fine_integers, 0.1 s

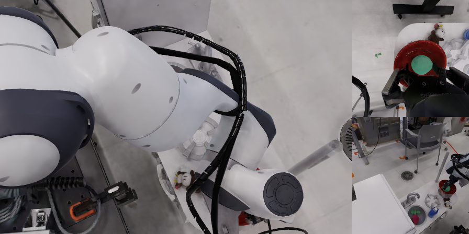R 605 -182 63, 0 16 -99, -1 99 16, 78. Camera 415 -243 981, 13 31 -94, 92 -38 0
60535,-18192,6267,-78,31281,2475,7759

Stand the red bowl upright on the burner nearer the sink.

60334,-18135,6363,-99,31320,2467,7771
